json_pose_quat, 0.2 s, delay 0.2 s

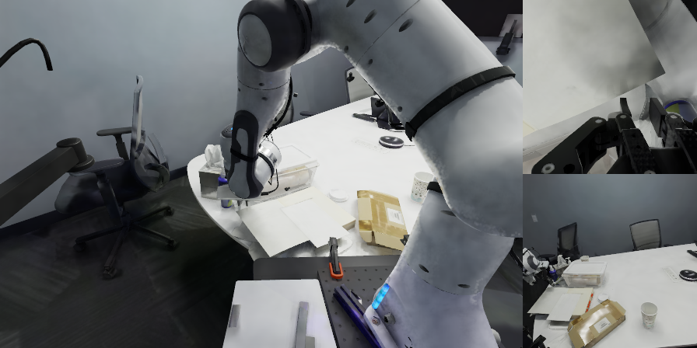R 526 322 74, 30 -5 -95, 12 99 -1, 26. Camera -267 304 670, 86 -5 -51, -6 -100 0
{"arm": {"position": [0.526, 0.322, 0.074], "rotation": [0.154, 0.060, 0.986, -0.014], "gripper": 0.026}}

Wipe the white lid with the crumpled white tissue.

{"arm": {"position": [0.527, 0.327, 0.072], "rotation": [0.158, 0.083, 0.984, -0.015], "gripper": 0.000}}
